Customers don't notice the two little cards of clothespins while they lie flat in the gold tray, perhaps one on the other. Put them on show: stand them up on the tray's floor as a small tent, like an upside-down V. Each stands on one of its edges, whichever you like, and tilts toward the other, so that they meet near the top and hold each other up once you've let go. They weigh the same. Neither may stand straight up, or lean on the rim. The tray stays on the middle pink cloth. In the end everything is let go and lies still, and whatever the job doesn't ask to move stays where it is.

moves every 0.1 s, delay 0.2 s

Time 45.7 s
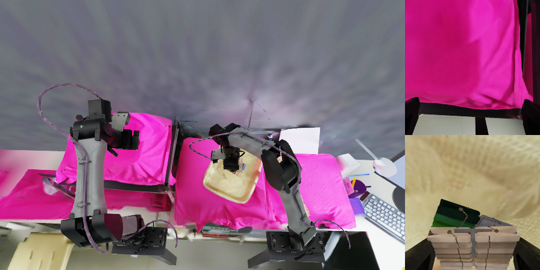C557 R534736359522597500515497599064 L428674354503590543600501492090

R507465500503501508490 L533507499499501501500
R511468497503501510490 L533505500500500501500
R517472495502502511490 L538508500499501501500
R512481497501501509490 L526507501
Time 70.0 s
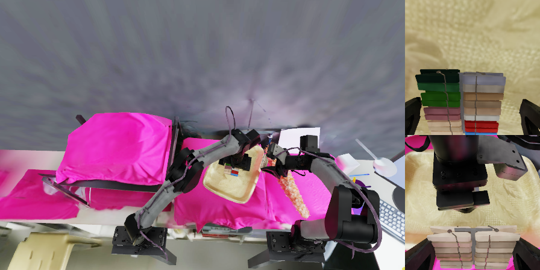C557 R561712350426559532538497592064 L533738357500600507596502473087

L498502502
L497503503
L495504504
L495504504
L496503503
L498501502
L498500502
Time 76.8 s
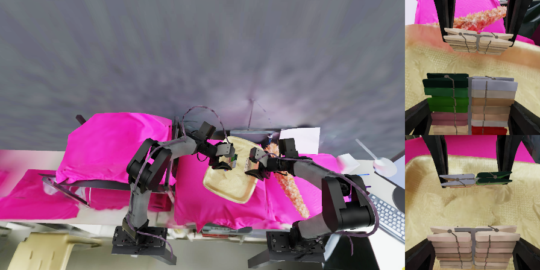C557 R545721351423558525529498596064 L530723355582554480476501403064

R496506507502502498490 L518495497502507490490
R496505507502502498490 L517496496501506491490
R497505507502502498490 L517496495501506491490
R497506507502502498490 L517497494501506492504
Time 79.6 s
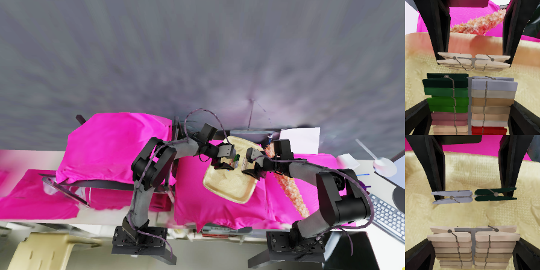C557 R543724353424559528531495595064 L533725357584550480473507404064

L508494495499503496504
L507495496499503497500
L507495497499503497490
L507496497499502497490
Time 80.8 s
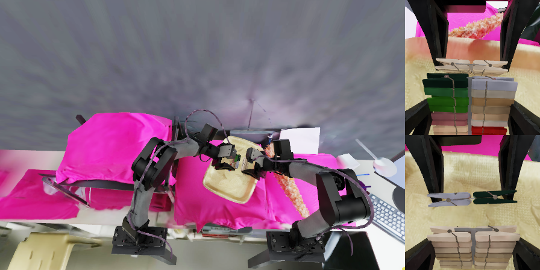C557 R543725353424559528531495595064 L534725356585548479472507404064

L506496497499502498490
R499501500 L506496497499503498490
R498503500 L506497497499503497490
R497507501 L507498498500504497504
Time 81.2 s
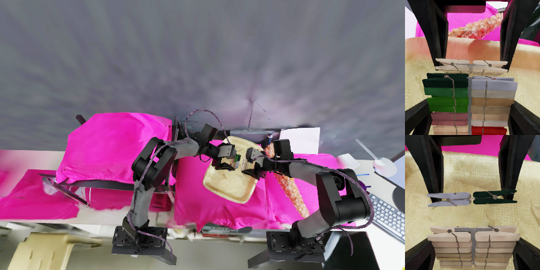C557 R542725353424559528531495595064 L534725356585548479472507404064

R496511502 L508498500500504497500
R496514501 L509497501501505496490
R495515501 L510496501501505496490
R496511501 L510496500501505496490
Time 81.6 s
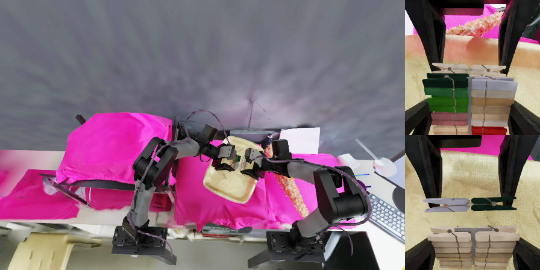C557 R541727354424559527531496595064 L535727356585548478471506404064

R498507502 L510497499501504496504
R500503501 L511499498500504497500
R501502499 L512500497500504497490
R501503498 L512497498501503496490
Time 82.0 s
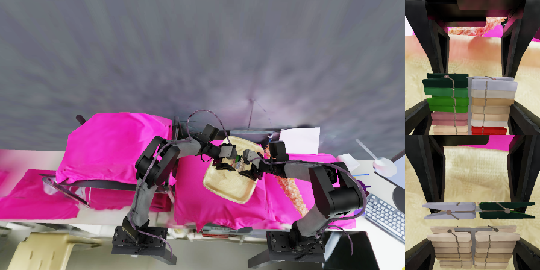C557 R540730355424558528531495595064 L535728356585548477470506405064

R501503498 L511495497501503496490
R501503498 L510494499501503496504
R501503497 L508495498501502497500
R501503497 L508495498500502497490
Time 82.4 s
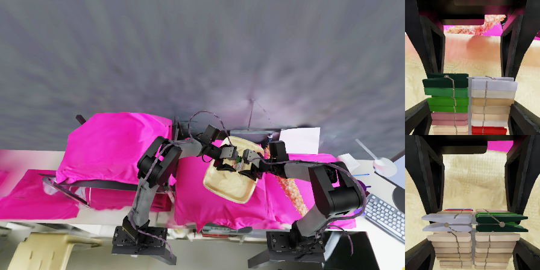C557 R540730355424558528531495595064 L537729356584548476469507405064

R501503497 L507497497499502497490
R501503497 L505500495499502498490
R501503497 L504501495498502499504
R501503497 L505501494498502498500
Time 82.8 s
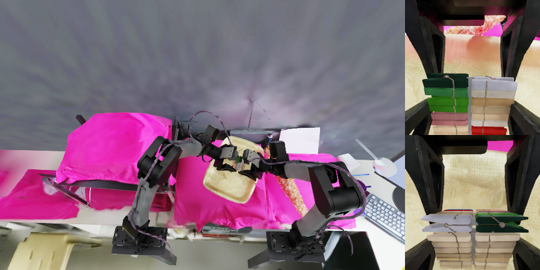C557 R540730355424558528531495595064 L537729356584548476469507405064

R501503497 L505501495498502498490
R501503497 L505501495
R501503497 L505501495498502499504
R501502498 L505501495
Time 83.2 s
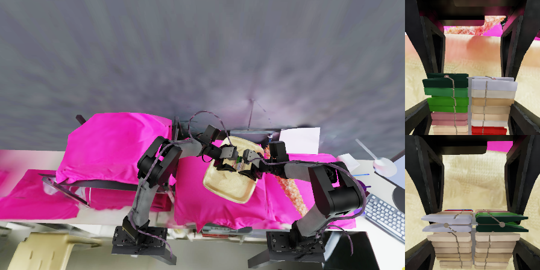C557 R540730355424558529531495595064 L537729356584548476469507405064

R501503498 L505501495498502498490
R501502498 L505501495
R501502498 L505501495
R501503497 L505501495498502499504
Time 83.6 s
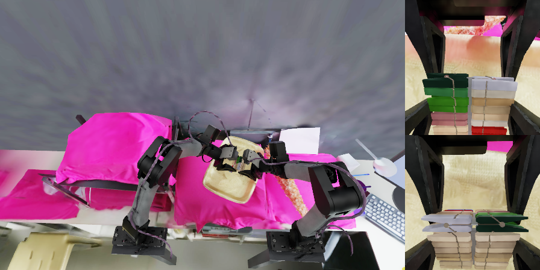C557 R540730355424558529531495595064 L537729356584548476469507405064

R501503497 L505501495
R501503498 L504501495498502499490
R501502498 L504501495
R501502498 L504501495498502499504
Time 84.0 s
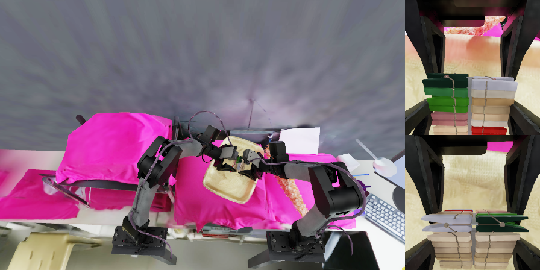C557 R540730355424558529531494595064 L537729356585548476469507405064

R501503498 L504502495
R501503498 L503503494498502499490
R501502498 L503504494
R501502498 L502505494
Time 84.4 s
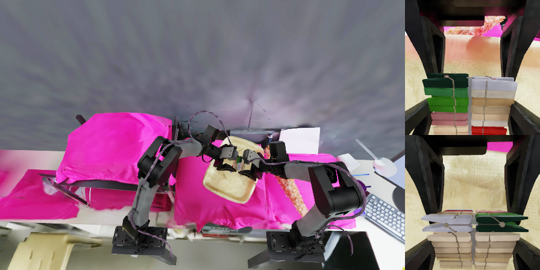C557 R540730355424558529531495595064 L537729356585547475469507405064

R501502498 L502505494499501500504
R501502498 L502505494
R501503497 L502505494499501500490
R500502498 L502505494
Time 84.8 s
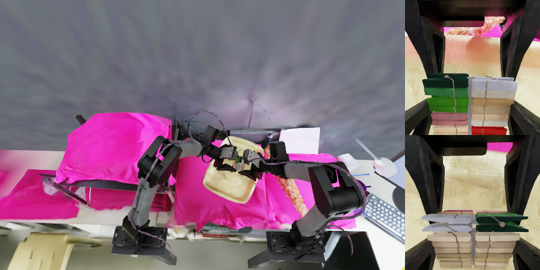C557 R540730355424558529532495595064 L537729356585546475469507405064

R501502498 L502505494
R501502498 L502505494499501501504
R500502498 L502505494
R501502498 L502505494499501501490
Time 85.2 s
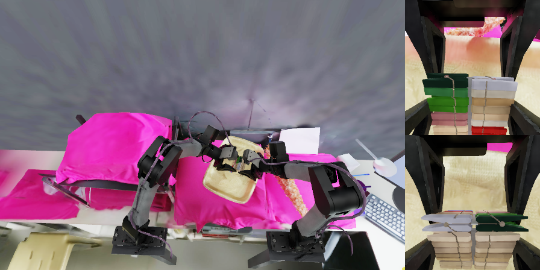C557 R540730355424558529532495595064 L537729356585546475469507405064

R501502498 L502505494
R501502498 L502505494499501501504
R500502497 L502505494
R500502497 L502505494499501501490
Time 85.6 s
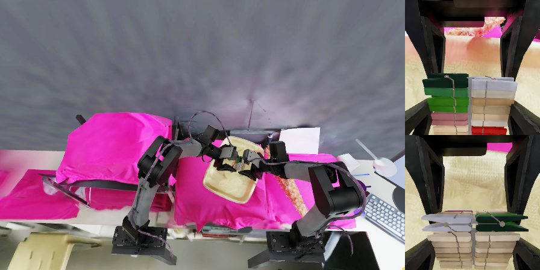C557 R540730355424558529532495595064 L537729356585546475469507405064

R501502498 L502505494
R500501499 L504500496499502499490
R500501500500500500490 L506496497499502498504
R500501500500500500526 L506496497499502498527
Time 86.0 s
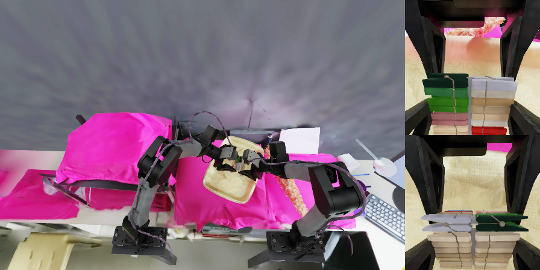C557 R540730355424558529532495595064 L537729356585546475469507405064

R500500500500500500526 L506496497499502498526
R500500500500500500518 L505495498500502498516
L502491504
L500490508
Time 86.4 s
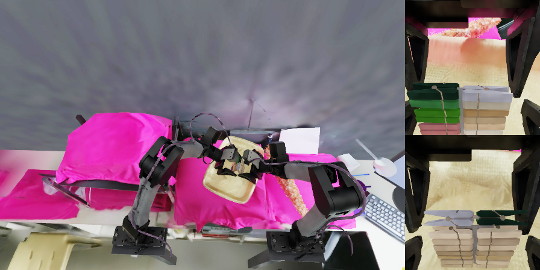C557 R540730355424558529532495595088 L538730353585545472466505406089

L500490508
R499494501502500500500 L500486508502499497500
R499490501504500501500 L500482508503499497500
R499478501508500501500 L500470508505499495500
R499465502512500502500 L500458508508499493500
R499454503516500503500 L499445508510499491500
R500452502516500503500 L498435507512499490500
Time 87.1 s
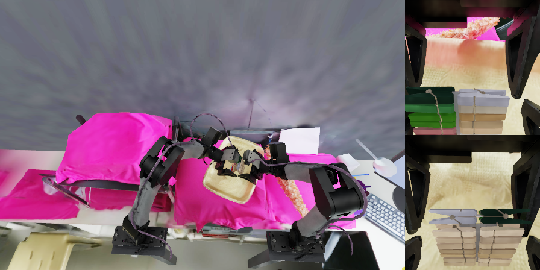C557 R540727354424557531532492594088 L538730353585545472466505406089

R506458491513500503500 L489435503511499491500
R512462483510499502500 L479441498509499492500
R516472477506499501500 L474456494506499495500
R516480478503499501500 L474467496504499497500
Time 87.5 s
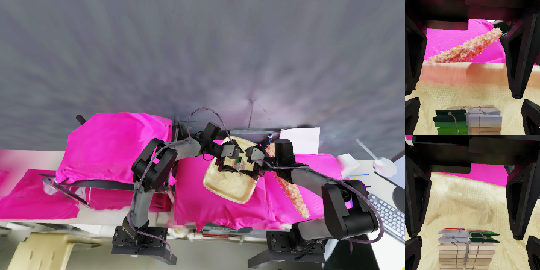C557 R542712352422549540533477592088 L537713351588540475467516407089

R513489479 L477475500503499498500
R510493481 L480478500502499498500
R507493484500497501500 L483479500503499498500
R504493488501497501500 L486479501503499497500
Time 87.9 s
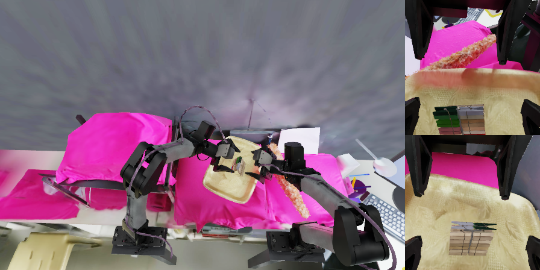C557 R546709347423549541533476591088 L532710350588540475467516407089

R503493490501497502500 L489479503504499497500
R504493491 L490481504504499497500
R504492491 L490482504504499497500
R502494495502499501500 L493484504504499497500
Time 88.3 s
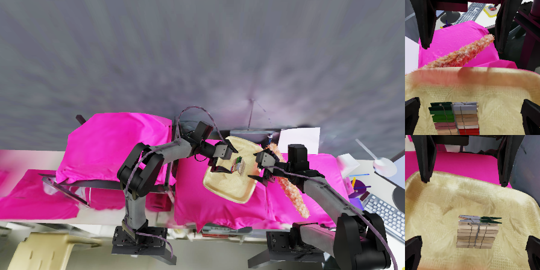C557 R548708345423549540533477592088 L530709349588540475466516407089

R500496499 L495486505504499497500
R500497502502500500500 L496485506504499497500
R500497502 L496485506504499497500
R500497502 L496485506504499497500
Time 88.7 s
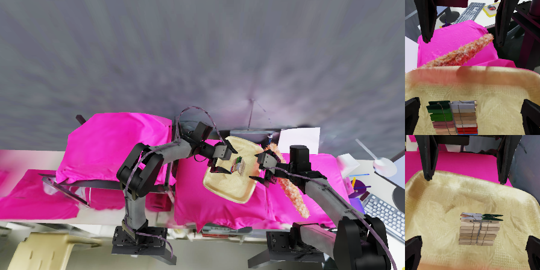C557 R548708344423549540533478592088 L530710348588540475466516407089

R501497502 L496485506504499497500
R501497502 L496485506504499497500
R501496503 L496485506504499497500
R501496503 L497487505503499498500
R501496503 L498491503
R501496503 L500496501
R501496503
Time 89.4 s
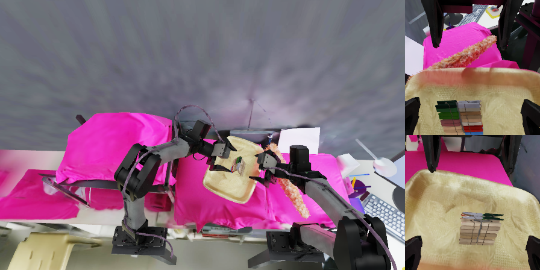C557 R548708344423549540533478592088 L529706350589539477467520408089

R501496503
R501496502
R500497502
R500497501
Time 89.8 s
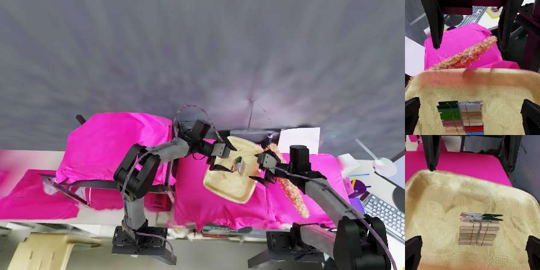C557 R548708344423549540533477592088 L529706350589539477467520408089

R500498501
R501498501 L501498501
R501498501 L501498501
R500498500 L501499501
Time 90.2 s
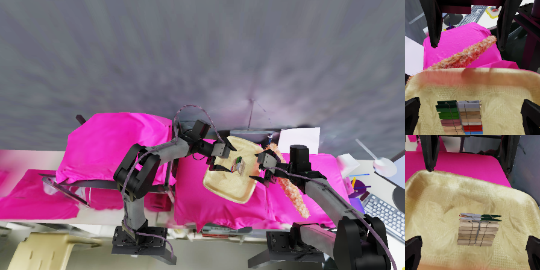C557 R548707344423549540533476592088 L529706349589539477467519407089

hold
hold
R501498501
R501498501
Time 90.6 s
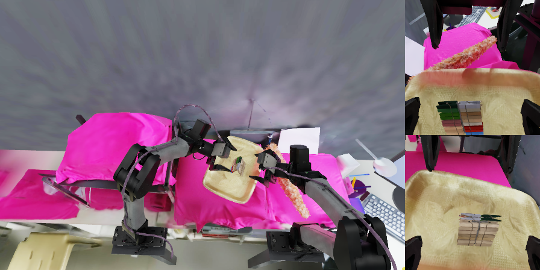C557 R548707344423549540533476592088 L529706349589539477467519408089

R500498500
hold
hold
R501498501
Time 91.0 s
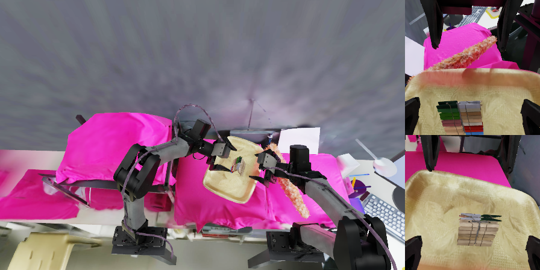C557 R548707344423549540533476592088 L529706349589539477467519408089

R501498501
hold
hold
hold
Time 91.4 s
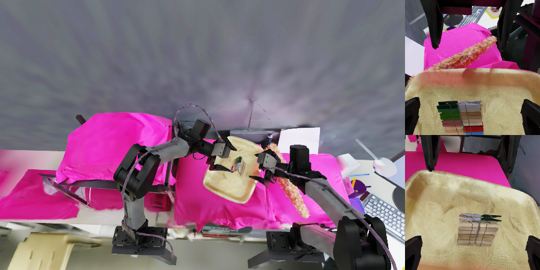C557 R548707344423549540533476592088 L529706350589539477467520408089

hold
hold
hold
hold
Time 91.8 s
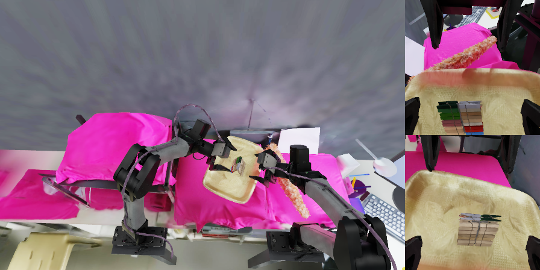C557 R548707344423549540533476592088 L529706350589539477467520408089

done
